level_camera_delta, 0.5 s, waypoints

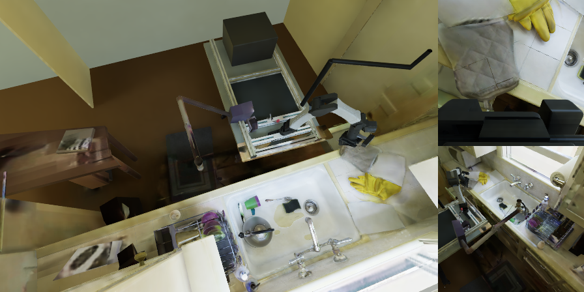R 801 1222 522, 22 93 -31, -75 -4 -66, 37. Camera 1313, 0 93 38, 100 0 0

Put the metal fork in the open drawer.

R396502373504593498502
